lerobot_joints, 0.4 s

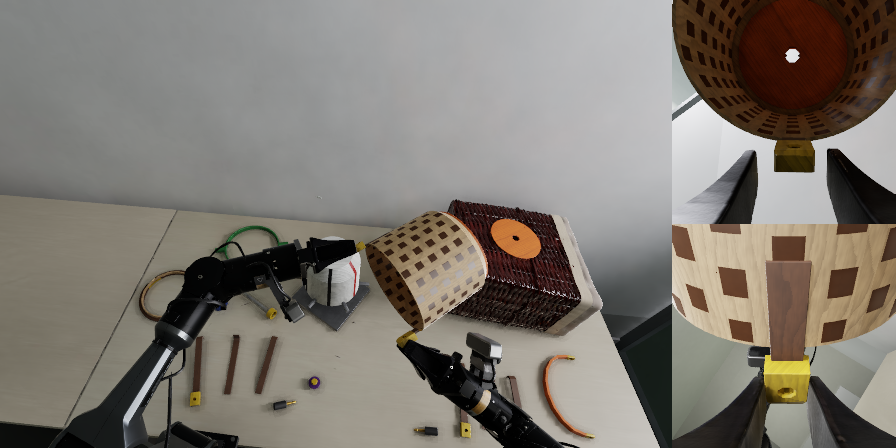R joints 38 46 -17 -32 -54 96, 132 -86 393, 38 83 41, 54 16 -82, 22. L joints -20 70 -69 88 -52 30, 246 29 491, 32 -95 5, 53 13 -84, 39. Camera -111 36 962, 66 2 -75, 6 -100 3
{"right_j1.pos": 37.5, "right_j2.pos": 45.6, "right_j3.pos": -16.9, "right_j4.pos": -32.2, "right_j5.pos": -53.9, "right_j6.pos": 96.5, "right_grip.pos": 22, "left_j1.pos": -19.5, "left_j2.pos": 70.0, "left_j3.pos": -69.3, "left_j4.pos": 87.7, "left_j5.pos": -52.3, "left_j6.pos": 30.3, "left_grip.pos": 39}

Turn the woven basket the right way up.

{"right_j1.pos": 37.5, "right_j2.pos": 45.6, "right_j3.pos": -16.9, "right_j4.pos": -32.2, "right_j5.pos": -53.9, "right_j6.pos": 96.5, "right_grip.pos": 0, "left_j1.pos": -20.2, "left_j2.pos": 70.9, "left_j3.pos": -70.4, "left_j4.pos": 88.7, "left_j5.pos": -51.4, "left_j6.pos": 30.2, "left_grip.pos": 38}
